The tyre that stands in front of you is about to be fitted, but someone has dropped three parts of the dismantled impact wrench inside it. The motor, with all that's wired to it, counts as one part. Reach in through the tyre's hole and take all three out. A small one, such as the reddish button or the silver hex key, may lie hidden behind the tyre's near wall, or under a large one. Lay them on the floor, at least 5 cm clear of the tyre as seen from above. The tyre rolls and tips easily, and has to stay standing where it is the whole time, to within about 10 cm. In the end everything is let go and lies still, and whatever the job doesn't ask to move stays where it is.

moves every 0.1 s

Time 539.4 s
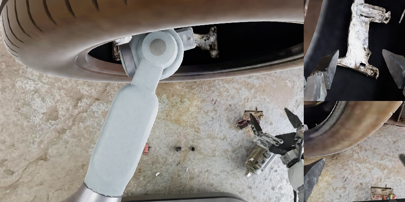C581 R604660254488558580599501514102e631584110 L520681301499595532531531410064e488617193

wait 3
L501514506497502502500
L501526511495504503500
L500529511494504503500
L499521506496502502500
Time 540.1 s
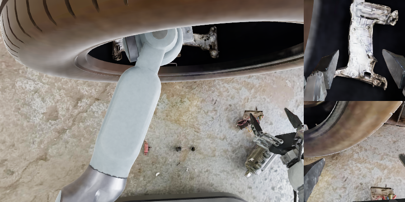C581 R604660254488558580599501514102e631584110 L520690305497596527526527407064e491615199

L500517504
L501517503
L500515502e498498507
L499512502e496497507
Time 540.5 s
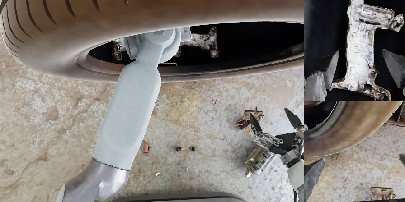C581 R604660254488558580599501514102e631584110 L521696306498596526525526407064e492615202

L496509503
L497508502
L499508502
L500508501
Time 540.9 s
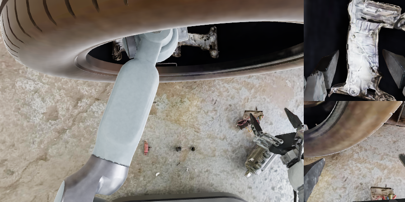C581 R604660254488558580599501514102e631584110 L520699307497596526525526407064e492614203

L500507501
L500505501
hold
Le496499503
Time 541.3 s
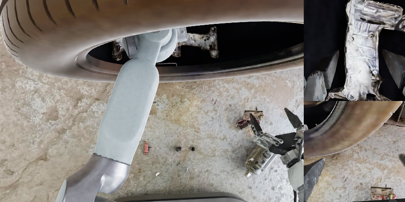C581 R604660254488558580599501514102e631584110 L521701308497596526525526407064e492614203

Le495499503
L497499501
L498500500
hold
hold
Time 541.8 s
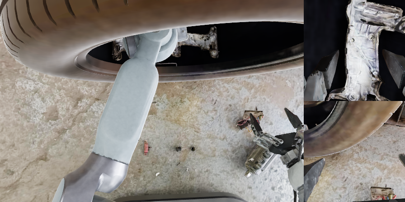C581 R604660254488558580599501514102e631584110 L521701308497596526525526407064e491614204

L499500500500500500460
L499500499500500500460
L499500499500500500460
L499500500500499500460
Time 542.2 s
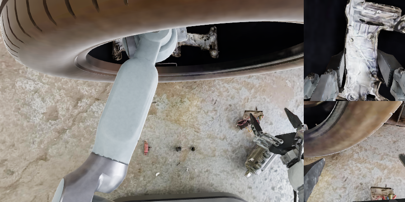C581 R604660254488558580599501514102e631584110 L521701308497596526525526407044e491614203

L503482497501500499460
L508464493502501498460
L513457495503503498490
L516459496502505498490
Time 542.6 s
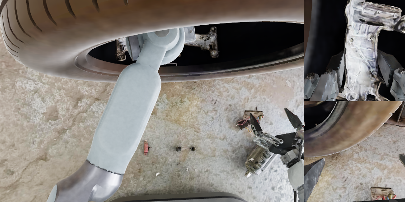C581 R604660254488558580599501514102e631584110 L524689305500596527523526406044e487614201

L515465496501506499490
L513468498501506499490
L515468500501506500490
L516466502502506500490
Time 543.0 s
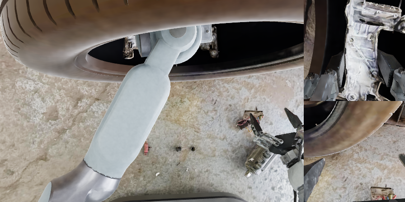C581 R604660254488558580599501514102e631584110 L530676303503596527516526405044e485613203

L511478502502503500490
L503491502
hold
hold
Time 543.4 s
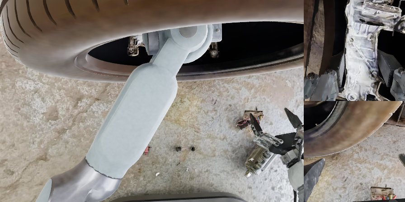C581 R604660254488558580599501514102e631584110 L532672304504596528514528405044e484613203

hold
L507487484503503497490
L515474467506506494490
L515475461506506493490
L511480465504505494490
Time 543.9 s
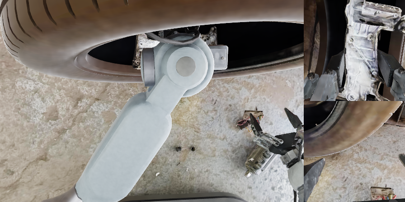C581 R604660254488558580599501514102e631584110 L536664292512593534510533406044e479615193

L506482467504504495490
L503488481502502497490
L498494478500501497490
L493495472500501497490e494501468
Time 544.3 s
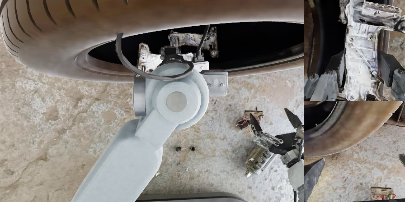C581 R604660254488558580599501514102e631584110 L537660282517592535509534406044e475616183

L491497464499501497490e492500460
L495497477
L490501480499499498490
L484504475498499498490
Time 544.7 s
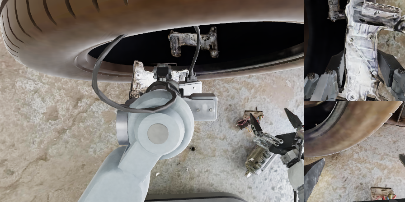C581 R604660254488558580599501514102e631584110 L533660271520592534510532406044e472615172

L480507468496498498490
L488503482e499497476
L485505484498499499490e500497477
L481508479497498498490
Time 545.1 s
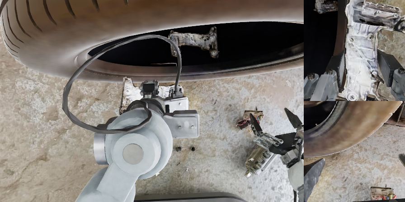C581 R604660254488558580599501514102e631584110 L527663262522593530512528405044e470613161

L474512474496497499490
L483507485
L482509487498498500490
L478511484497498499490
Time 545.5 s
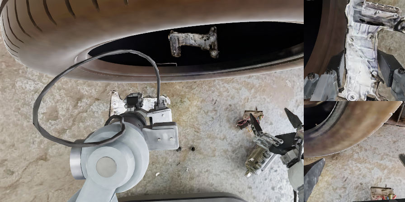C581 R604660254488558580599501514102e631584110 L519667255522594527515524404044e466610153

L471515478496497499490
L481510487498498500490
L480511488497498500490
L476513487497497499490
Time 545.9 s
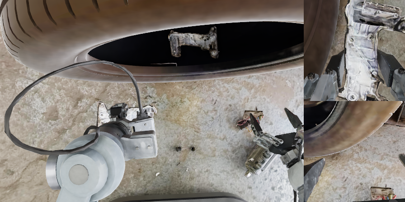C581 R604660254488558580599501514102e631584110 L511671249523594524518520404044e463606146

L467518483496496500490
L479512488497498500490e488490491
L479512491498498500490e486489493
L474515490498498499490
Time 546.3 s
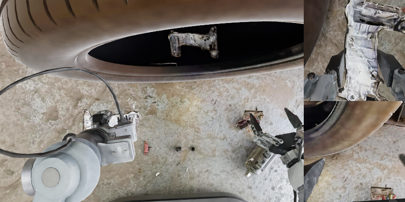C581 R604660254488558580599501514102e631584110 L502676244523595521521516404044e459602141

L467520485497497500490
L478513491498497501490
L479513493498498500490e488491497
L474516493498498499490e485489497
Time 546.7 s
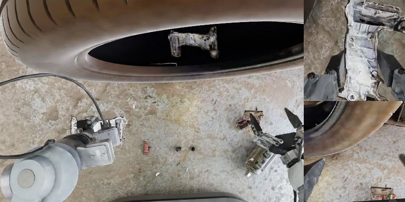C581 R604660254488558580599501514102e631584110 L493682241524595519524514404044e456599138

L464521490498497500490
L478514493498497500490
L478514495499497500490
L474517497
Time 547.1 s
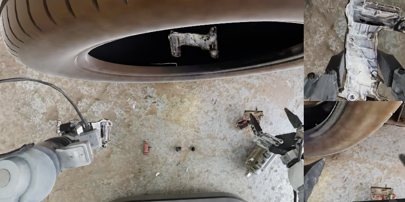C581 R604660254488558580599501514102e631584110 L483688238524595519527512405044e454597136

L466522495499497499490
L478514496
L479516499501497500490
L479520501503498499490
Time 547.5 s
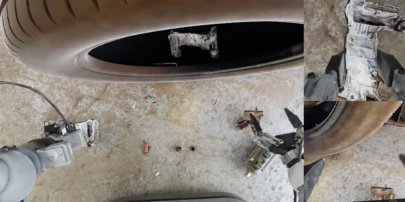C581 R604660254488558580599501514102e631584110 L474695238524595521530513405044e454596136

L476523498501497499490e496498502
L481518498e495499503
L488517499501499500490
L496516501
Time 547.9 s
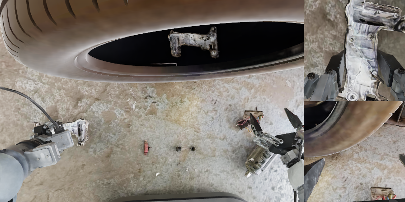C581 R604660254488558580599501514102e631584110 L468702238524594523532515406044e453596137

L500515499
L500512500
L499509500
L500508500
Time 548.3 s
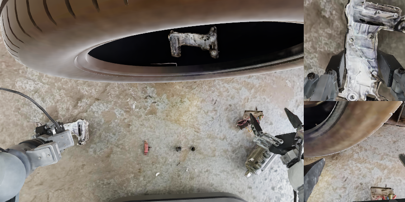C581 R604660254488558580599501514102e631584110 L467706238524594523532514406044e454597138

L500508500
L500508500
L500508500
L500505501
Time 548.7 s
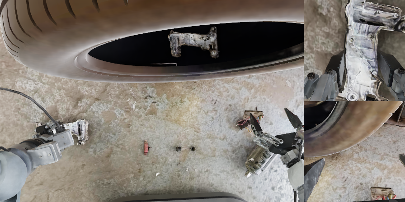C581 R604660254488558580599501514102e631584110 L467709238524594523532514406044e454598139

L501502500
hold
hold
L501501501501500499520
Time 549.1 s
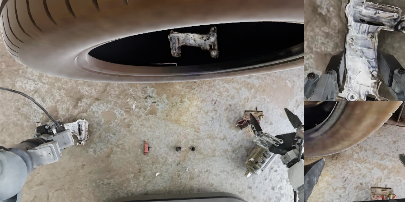C581 R604660254488558580599501514102e631584110 L467709238525594523532515406044e455598139

L501500501501500499520
L500500499500499500517
L499500499500499500506
hold
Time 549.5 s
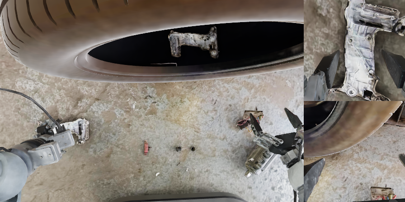C581 R604660254488558580599501514102e631584110 L467709238525594524532515407062e454598138

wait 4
L499482498500501500500
L498464496
L513457502502504499500
L531460507502507498500
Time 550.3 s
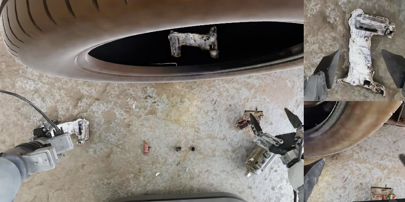C581 R604660254488558580599501514102e631584110 L470697237527594523530515406062e452595135

L525477505501505498500
L509491504
hold
hold
L513493504501502500500
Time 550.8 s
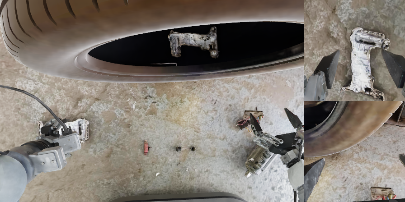C581 R604660254488558580599501514102e631584110 L475693238528593523527516405062e452594135

L525486508501503499500
L532481511501504499500
L520488508
L522489510502503499500
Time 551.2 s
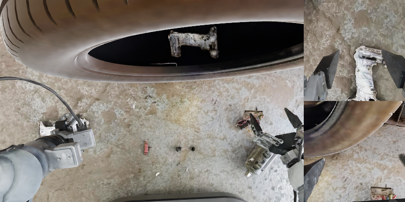C581 R604660254488558580599501514102e631584110 L484687242530592523523516404062e452596137

L526488512501503499500
L533484516502503498500
L521489511
L521491511501502499500
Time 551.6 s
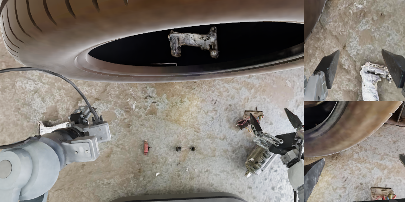C581 R604660254488558580599501514102e631584110 L494683246532592524521517404062e454599140

L525489514501503500500
L533485520502504499500
L521491512
L520492514502502499500e497504515
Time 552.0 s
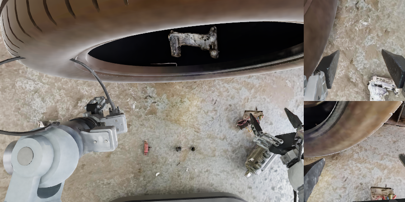C581 R604660254488558580599501514102e631584110 L504679252534591524517519403062e455602147

L524491517e498506521
L530488521502503499500
L520492514502503499500
L519494514
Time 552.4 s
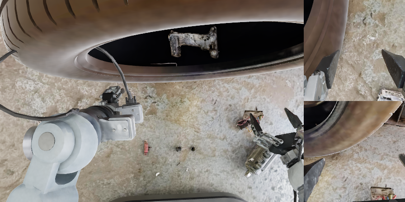C581 R604660254488558580599501514102e631584110 L513676258536590525515520403062e456605154

L523494519501502500500
L530490524502503499500e505509531
L518494515e500504521
L518496515501502500500
